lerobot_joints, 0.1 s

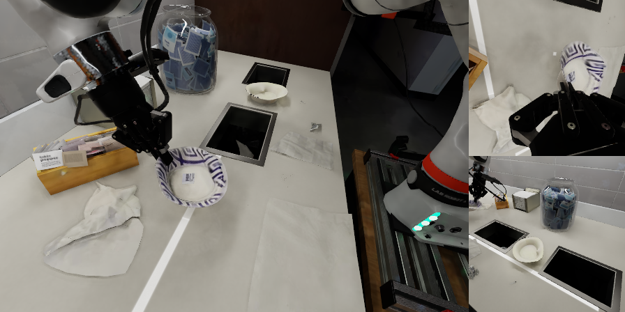R joints 5 49 24 -62 -7 81 -70, 578 243 97, -51 -4 -86, -86 -9 51, 9. Camera 368 510 402, 19 -73 -66, -94 -34 10
{"j1.pos": 4.8, "j2.pos": 48.9, "j3.pos": 24.3, "j4.pos": -62.5, "j5.pos": -7.2, "j6.pos": 80.9, "j7.pos": -69.9, "grip.pos": 10}

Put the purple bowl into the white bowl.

{"j1.pos": 4.9, "j2.pos": 47.9, "j3.pos": 23.8, "j4.pos": -63.5, "j5.pos": -7.2, "j6.pos": 81.2, "j7.pos": -70.1, "grip.pos": 10}
